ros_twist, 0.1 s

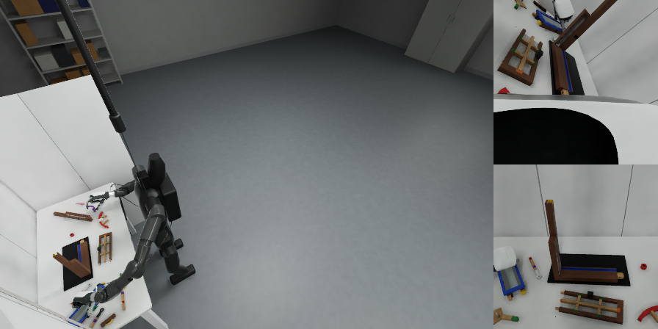R 404 -262 165, 54 80 -26, 66 -21 72, 44, tips -61 120 175, -55 187 167, -41 122 106, -58 127 97, -85 124 93. L 602 375 34, 58 41 -70, 50 -86 -9, 88, tips -4 97 189, -5 207 179, 5 124 115, 24 130 113, 45 130 116. Camera -29 1224 1692, -37 -59 -72, -84 53 0

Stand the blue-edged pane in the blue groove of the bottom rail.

right_twist: {linear: {x: 0.000, y: 0.000, z: 0.000}, angular: {x: 0.00, y: 0.00, z: 0.00}}
right_gripper: {position: 0.050}
right_thumb: {thumb_x: 0.000, thumb_y: 0.000, thumb_z: 0.000}
right_index: {index_x: 0.000, index_y: 0.000, index_z: 0.000}
right_middle: {middle_x: 0.000, middle_y: 0.000, middle_z: 0.000}
right_ring: {ring_x: 0.000, ring_y: 0.000, ring_z: 0.000}
right_little: {little_x: 0.000, little_y: 0.000, little_z: 0.000}
left_twist: {linear: {x: 0.000, y: 0.000, z: 0.000}, angular: {x: -0.06, y: -0.04, z: 0.01}}
left_gripper: {position: 0.095}
left_thumb: {thumb_x: 0.000, thumb_y: 0.000, thumb_z: 0.000}
left_index: {index_x: 0.000, index_y: 0.000, index_z: 0.000}
left_middle: {middle_x: 0.000, middle_y: 0.000, middle_z: 0.000}
left_ring: {ring_x: 0.000, ring_y: 0.000, ring_z: 0.000}
left_little: {little_x: 0.000, little_y: 0.000, little_z: 0.000}
